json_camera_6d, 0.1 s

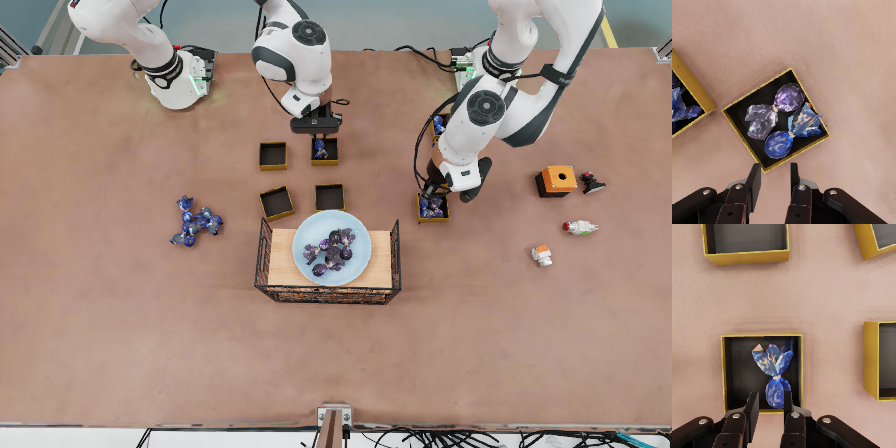R -48 -264 1014, 1 38 93, -100 1 1, 25. L 253 -90 939, -5 36 93, -51 80 -33, 29. Camera 934, -2 -35 -94
{"right": {"position": [-0.048, -0.264, 1.014], "rotation": [0.006, 0.926, -0.377, -1.000, 0.010, 0.009], "gripper": 0.025}, "left": {"position": [0.253, -0.090, 0.939], "rotation": [0.861, 0.490, -0.137, -0.506, 0.795, -0.333], "gripper": 0.029}}

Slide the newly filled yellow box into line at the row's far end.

{"right": {"position": [-0.048, -0.264, 1.014], "rotation": [0.005, 0.926, -0.378, -1.000, 0.010, 0.010], "gripper": 0.024}, "left": {"position": [0.233, -0.074, 0.944], "rotation": [0.957, 0.290, -0.029, -0.281, 0.890, -0.360], "gripper": 0.029}}
